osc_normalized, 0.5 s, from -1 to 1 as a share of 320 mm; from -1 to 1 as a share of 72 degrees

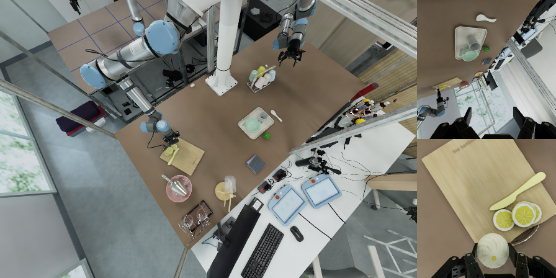R 223 -779 68, 0 0 -100, -19 -98 0, 64. L 446 178 442, 48 -80 -35, 85 34 40, 88. Camera 701 -768 1222, -23 19 -95, 64 77 0

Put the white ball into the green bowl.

[0.190, 0.346, 0.034, 0.000, 0.002, 0.021, 0.45, 0.000, 0.000, 0.000, 0.000, 0.000, 0.000, -1.00]
